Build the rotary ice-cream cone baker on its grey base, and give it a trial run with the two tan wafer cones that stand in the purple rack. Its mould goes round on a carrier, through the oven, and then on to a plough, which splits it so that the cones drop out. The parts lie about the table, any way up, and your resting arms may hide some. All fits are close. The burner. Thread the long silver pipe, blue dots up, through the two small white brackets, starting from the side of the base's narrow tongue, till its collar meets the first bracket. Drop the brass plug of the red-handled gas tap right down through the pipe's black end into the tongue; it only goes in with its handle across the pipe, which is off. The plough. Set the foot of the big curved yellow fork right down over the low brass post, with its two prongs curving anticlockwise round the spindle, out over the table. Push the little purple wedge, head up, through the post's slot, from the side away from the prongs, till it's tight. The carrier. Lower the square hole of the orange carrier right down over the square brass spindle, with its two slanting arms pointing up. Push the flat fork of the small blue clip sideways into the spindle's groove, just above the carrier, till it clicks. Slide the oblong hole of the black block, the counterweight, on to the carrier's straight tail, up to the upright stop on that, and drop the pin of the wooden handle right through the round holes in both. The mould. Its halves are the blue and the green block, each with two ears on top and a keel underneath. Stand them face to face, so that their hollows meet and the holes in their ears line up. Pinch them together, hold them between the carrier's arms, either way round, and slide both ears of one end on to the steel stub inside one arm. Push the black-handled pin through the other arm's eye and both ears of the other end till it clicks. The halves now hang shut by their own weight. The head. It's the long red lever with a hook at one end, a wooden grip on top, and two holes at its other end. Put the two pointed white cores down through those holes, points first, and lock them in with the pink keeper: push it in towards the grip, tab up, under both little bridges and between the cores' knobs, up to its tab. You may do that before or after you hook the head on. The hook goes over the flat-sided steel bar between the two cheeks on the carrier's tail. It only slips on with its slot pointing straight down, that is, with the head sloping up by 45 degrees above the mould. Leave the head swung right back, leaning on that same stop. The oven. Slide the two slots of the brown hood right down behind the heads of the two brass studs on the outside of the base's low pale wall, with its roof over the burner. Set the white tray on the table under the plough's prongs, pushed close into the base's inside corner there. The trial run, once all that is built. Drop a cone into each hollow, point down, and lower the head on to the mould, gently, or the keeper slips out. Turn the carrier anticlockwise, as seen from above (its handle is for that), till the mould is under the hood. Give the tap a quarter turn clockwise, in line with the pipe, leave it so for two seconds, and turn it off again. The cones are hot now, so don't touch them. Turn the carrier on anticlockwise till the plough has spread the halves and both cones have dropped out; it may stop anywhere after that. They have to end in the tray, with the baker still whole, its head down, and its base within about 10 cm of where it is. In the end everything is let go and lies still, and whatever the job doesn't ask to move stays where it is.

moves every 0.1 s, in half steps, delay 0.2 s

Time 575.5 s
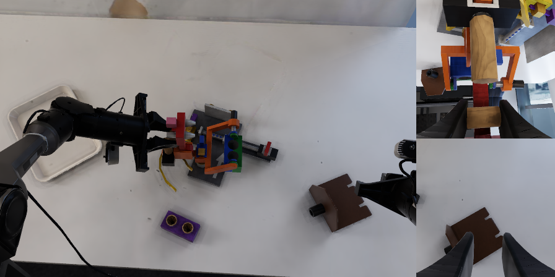C564 R576657307509580559599500485024 L478682339581557510493493599027

R514498495 L494504502
R514500495 L494506500
R514498497 L494504500
R512498497 L494504502
R512498495 L494506502
R512498495 L494504500
R514498497 L494504500
R514498497 L494504502
R514498495 L494504502
R512498495 L494504500
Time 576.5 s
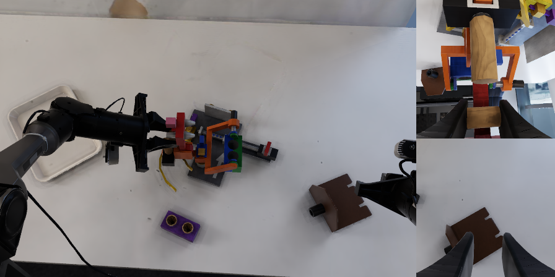C564 R576657307509580559599500485024 L478682339582557510493493599027

R512498497 L494504500
R512498497 L494504502
R514498495 L494506500
R514498495 L494504500
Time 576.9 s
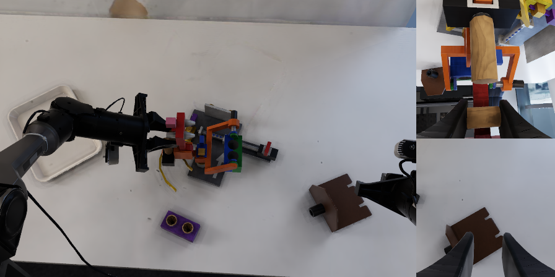C564 R576657307509580559599500485024 L478682339582557510493493599027

R514498495 L494506502
R512498497 L494504502
R512498497 L494504500
R512498495 L494504502
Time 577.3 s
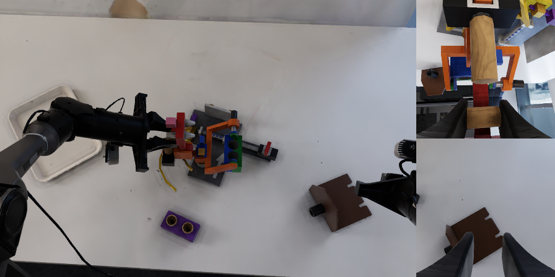C564 R576657307509580559599500485024 L478682339582557510493493599027

R514498495 L494504502
R514498497 L492506500498496496500
R514498497 L490506501498496492500
R512498495 L488508499497496490500
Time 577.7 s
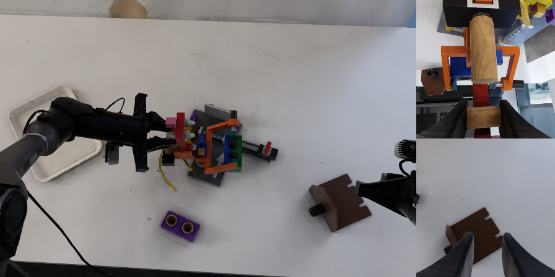C564 R576657307509580559599500485024 L478682339582557510493493599027

R512498495 L488508501497496490500
R512498497 L488508501497496490500
R514500495 L488508501497496490500
R514498495 L490508501498498492500
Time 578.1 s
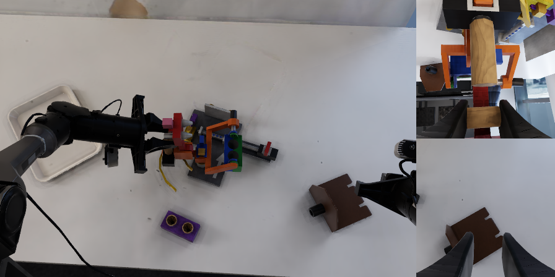C564 R576657307509580559599500485024 L477682338584553511491494599027

R514498497 L492506500
R512498497 L492506500
R512498497 L494506500
R512498495 L494506500
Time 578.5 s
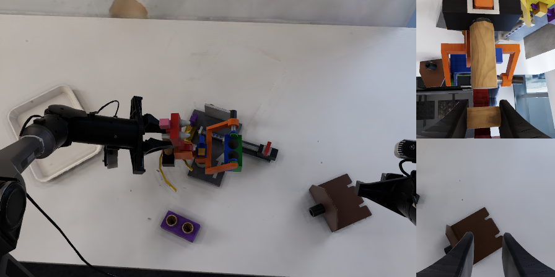C564 R576657307509580559599500485024 L477682338586550511491494599027

R514498495 L494506500
R514498495 L494506500
R514498497 L494506500
R512498497 L494506500
R512498495 L496504500
R512498495 L498504500
R514500495
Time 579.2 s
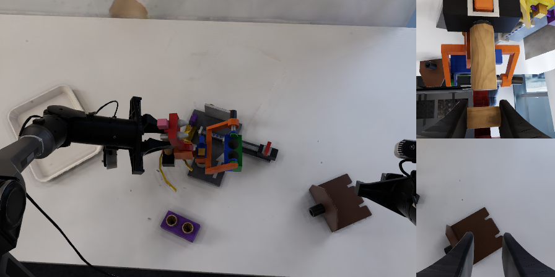C564 R576657307509580559599500485024 L476683338586550511490494599027

R514498495
R508508500496498494500 L498502500498498502514
R502518502490492495500 L498502500498498502510
R494530504480484493500 L478490497
R486542507470478492500 L460474492
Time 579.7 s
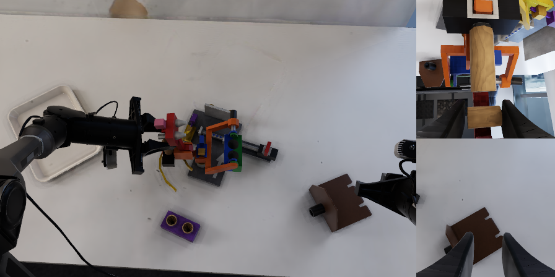C564 R576657307509581558599500486024 L476683339586550512489494599037

R478550505466474492500 L449466479508508506500
R476552503464472494500 L448458467517516513500
R478552501464470494500 L460464460525524521500
R478550499464470492500 L468474458529528524500
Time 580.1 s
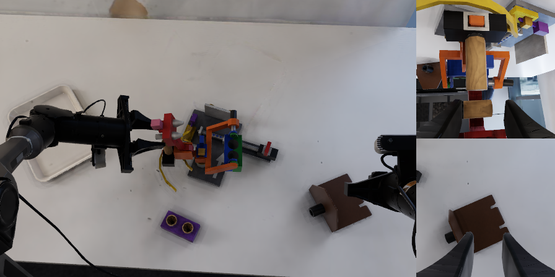C564 R571665308504590544600496500024 L468681338584553514489491599037

R476550495464468492500 L472482457531530526500
R476550491462468494500 L474484459532530528500
R477548489462468494500 L472486463534528530500
R477548487464468494500 L470488466534528530500
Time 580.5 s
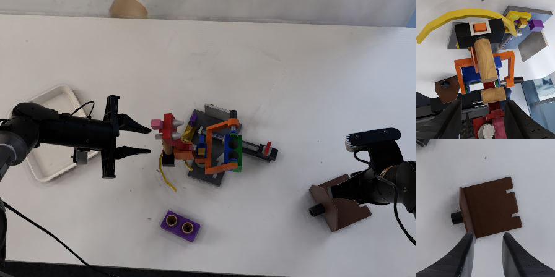C564 R566674309500597524598496519024 L463678333578562512505475597037

R479548487468472494500 L464490470534526532500
R483550485470474496500 L463490474534526532500
R493548488480484495500 L461490476534526534500
R502548494490490497500 L459488478534526534500
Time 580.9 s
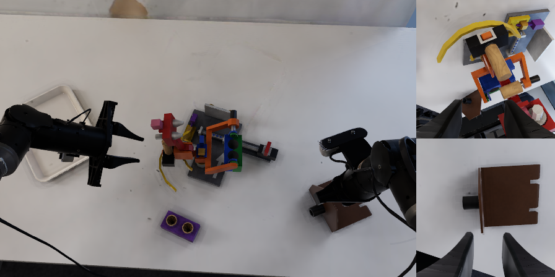C564 R561683307499600505594499535024 L458677329569571513524461589037

R508542494496496498500 L457488478532524534500
R510536497 L455488480532524534500
R508522498 L455486482532524536500
R508512498 L453486484532524536500
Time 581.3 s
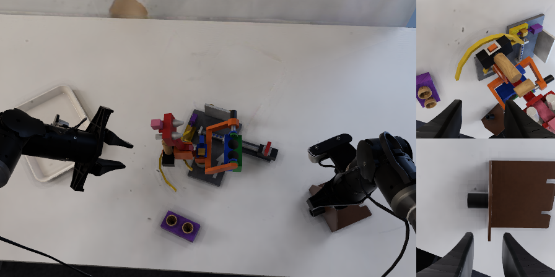C564 R560689306499600500592501539024 L452675325558580516543453577037

R510508495 L451484485532524536500
R510508495 L451482485532524538500
R510508493 L449480487532524538500
R510506493 L447478489530524538500
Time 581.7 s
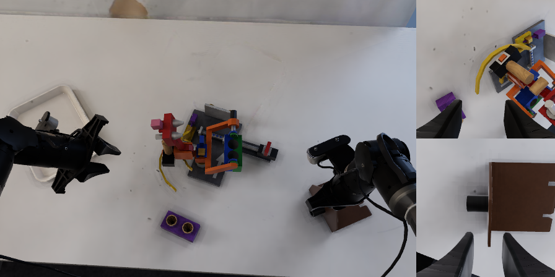C564 R560690307499600501592501539024 L445674323546586522561451563037

R510506495 L447476489530522540500
R510506495 L447476489530522540500
R510506495 L445474491530522540500
R510506495 L445472491528522541500
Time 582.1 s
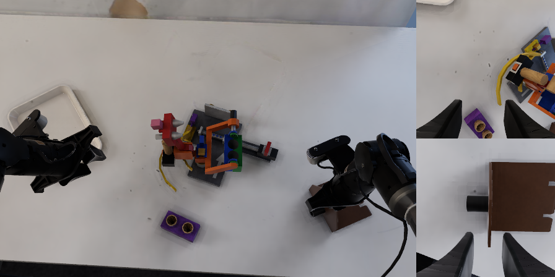C564 R560690307499600501592501539024 L437671321532590531577457547037

R510506495 L443468491528520543500
R510506495 L443466491528520543500
R508504496 L443462491526518545500
R506502498 L445462491526518545500
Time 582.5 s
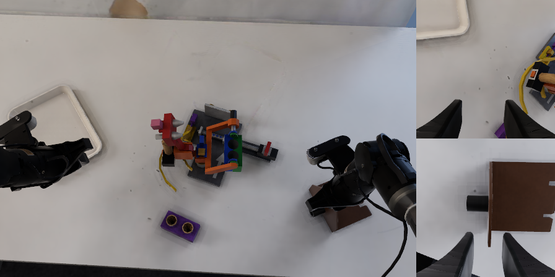C564 R560690306499600501592501539024 L430667319517590540590469531037

R506502500 L460470494520512533500
R506500500 L464472494518510529500
R506500500 L468470494515510525500
R504500500 L468470494515510527500
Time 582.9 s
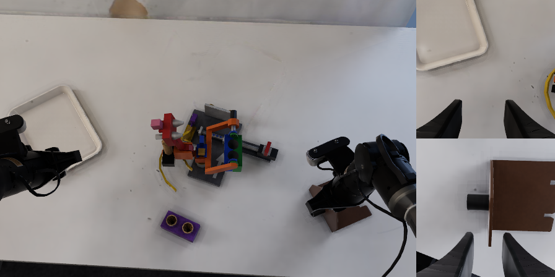C564 R560690306499600500592501540024 L423664317505588548596483521037

R504500500 L472472495515508523500
R504500500 L476474497513506519500
R504500500 L478476497513504517500
R504500500 L478476497511504517500
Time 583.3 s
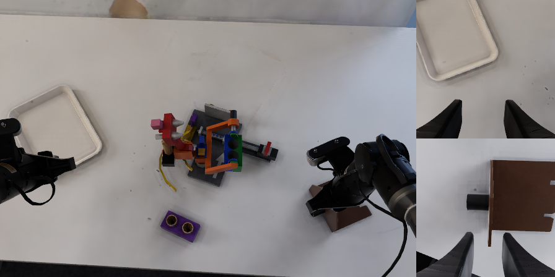C564 R560690306499600500592501540024 L420661316498585552599493515037

R504500500 L482480499511502513500
R504500500 L484480499511502513500
L484478499511502513500
L484478499509502512500
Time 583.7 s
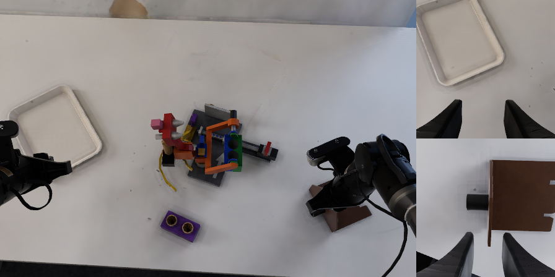C564 R560690306499600500592501539024 L418660316495584554599498513037

L486480499509502510500
L490482499508502508500
L492482500508500508500
L494484500506500506500
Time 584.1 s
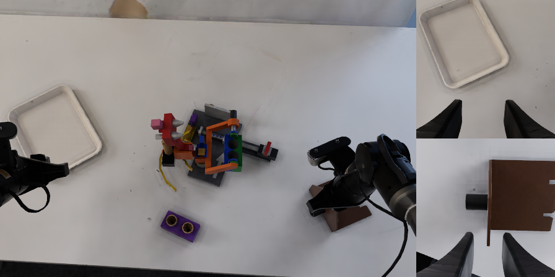C564 R560690306499600500592501539024 L416659316493583555599501511037

L494486500506498504500
L496486500506498504500
L496486500506498504500
L496486500506500504500
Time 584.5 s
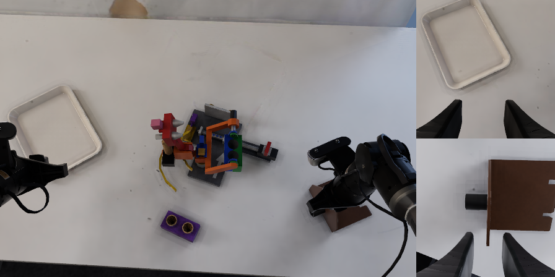C564 R561690306499600500592501539024 L416659315492583556599502511037

L496486500506500504500
L496486500506500504500
L496486500506500504500
L496486500506500504500
L496486500506500504500
L496486500506500504500
R500518500498502498500 L496486500506500504500
R500536500 L496488502506500502500
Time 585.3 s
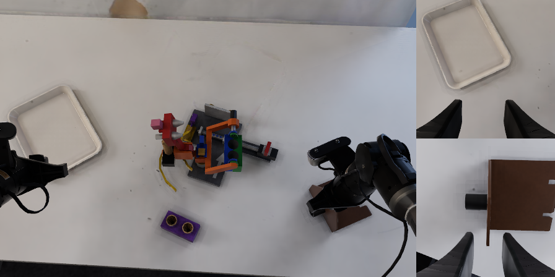C564 R561690306499600500592501539024 L416659315492583556599502512037

R500548502 L496490502
R498550506 L498494502
R496538506 L500496502
R496530506 L500496502
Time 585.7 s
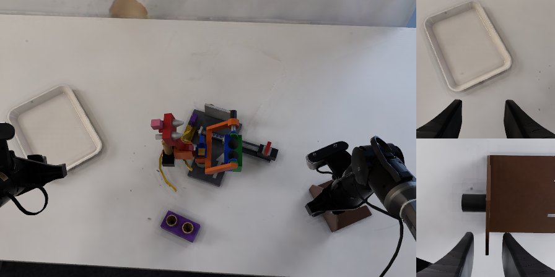C564 R561697306500600498592500538024 L416658315491581557599503511037

R496520506 L500496502
R496516504
R496508504502500500476
R496504504502500500476
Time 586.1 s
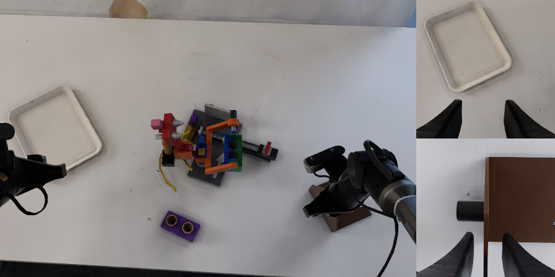C564 R561701306500600498592500538024 L416658315491581557599503511037

R496502502502500500491 L498496500
R496500502
R496500502
R496500502
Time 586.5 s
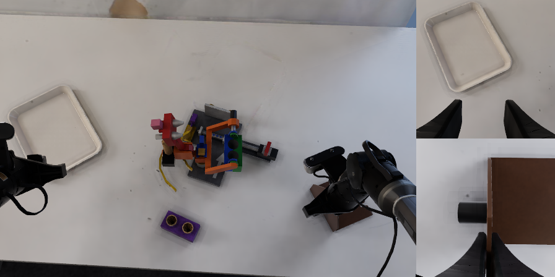C564 R561702306501600499593500538003 L416657315491581558599503511037

R496478502
R496454502
R496444504
R496444504
R498462504
R498474504
